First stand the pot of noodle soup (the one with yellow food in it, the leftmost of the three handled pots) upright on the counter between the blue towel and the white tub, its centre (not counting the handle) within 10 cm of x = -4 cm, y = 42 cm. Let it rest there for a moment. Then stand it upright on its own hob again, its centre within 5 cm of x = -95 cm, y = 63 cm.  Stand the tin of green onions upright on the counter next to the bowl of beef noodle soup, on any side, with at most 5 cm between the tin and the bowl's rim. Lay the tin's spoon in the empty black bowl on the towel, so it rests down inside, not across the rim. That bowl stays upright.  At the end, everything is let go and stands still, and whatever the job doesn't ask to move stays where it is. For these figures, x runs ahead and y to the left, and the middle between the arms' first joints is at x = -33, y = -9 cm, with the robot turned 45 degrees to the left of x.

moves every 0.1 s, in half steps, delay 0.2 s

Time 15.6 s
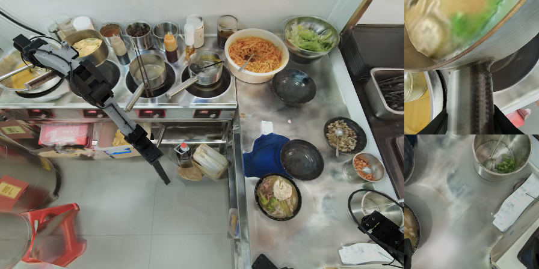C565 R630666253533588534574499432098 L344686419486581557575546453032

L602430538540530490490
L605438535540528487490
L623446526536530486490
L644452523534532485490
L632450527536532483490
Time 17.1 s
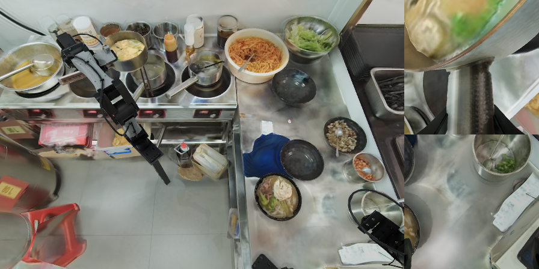C565 R630666253533588534574499432098 L389681417498579562556552435032

L635482503518524473490
L617482505519522472490
L616484500516520472490
L618488498514520472490
L626490495511520475490
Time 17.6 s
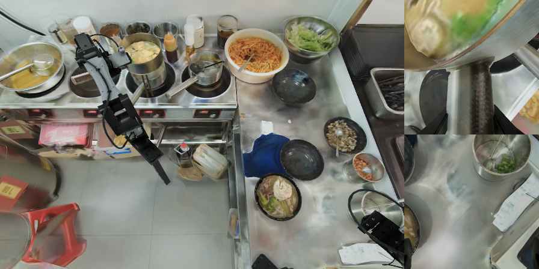C565 R630666253533588534574499432098 L405681416504578562549552431032

L605490498511518472490
L603490494509516474490
L606492491510514477490
L614494487507514480490
L620494487507516480490
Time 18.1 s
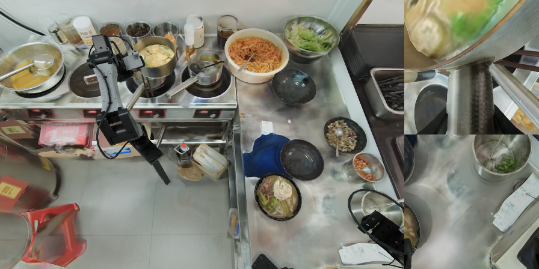C565 R630666253533588534574499432098 L420682413509579560543552426032

L617492487507512482490
L602492485506506484490
L594492486507502485490
L587490488509498489490
L577490490511494491490
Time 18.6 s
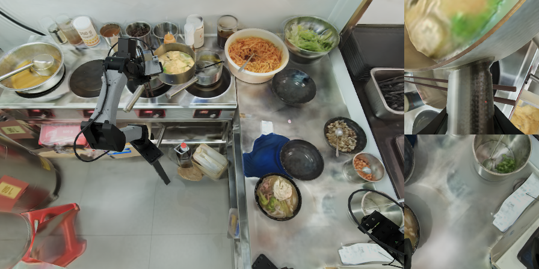C565 R630666253533588534574499432098 L441683409516580558531551420032

L577486493513492490490
L576482494515490492490
L571480500517488493490
L571480506517486493490
L573476513519484493490
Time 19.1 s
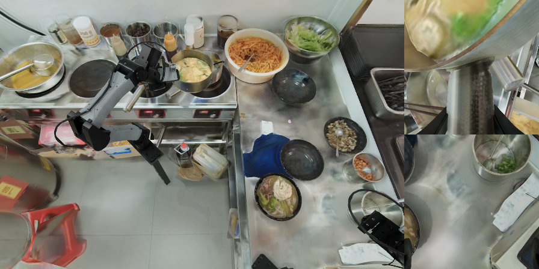C565 R630666253533588534574499432098 L457684403520580556523552418032

L572466517523484491490
L575454523528484489490
L580440527531484485490
L586430532533484483490
L562426538534480482490
